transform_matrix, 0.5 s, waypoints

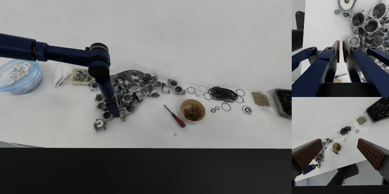R 253 -500 504, 57 7 -82, -50 -77 -41, 75. L 315 143 130, -1 -1 -100, 96 27 -1, 7. Base. Head 0 58. Camera 24 3 778, 52 0 -85, 0 -100 0
right matrix: 0.657 -0.496 0.569 0.253 -0.639 -0.766 0.070 -0.500 0.401 -0.409 -0.820 0.504; gripper: 0.075
left matrix: -0.267 0.964 -0.005 0.315 0.964 0.267 -0.007 0.143 -0.006 -0.007 -1.000 0.130; gripper: 0.007
base: 0.000 0.000 0.000
head: 0.000 1.010

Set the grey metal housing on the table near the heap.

right matrix: 0.657 -0.497 0.567 0.253 -0.639 -0.766 0.069 -0.500 0.400 -0.408 -0.821 0.504
left matrix: -0.069 0.998 -0.002 0.303 0.998 0.069 -0.003 0.261 -0.003 -0.002 -1.000 0.079; gripper: 0.075
head: 0.000 1.009
